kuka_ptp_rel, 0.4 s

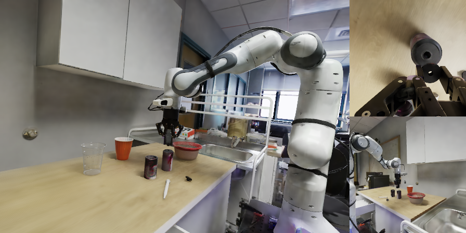R joints -9 -1 18 -121 0 121 -101, 535 78 289, 0 0 -100, -94 -35 0, 31. Camera 85 741 464, 54 -84 -6, -83 -54 9

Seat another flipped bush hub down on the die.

PTP_REL {A1 0.21, A2 0.04, A3 -0.22, A4 0.01, A5 -0.01, A6 0.03, A7 0.01}
GRIP(0.2)
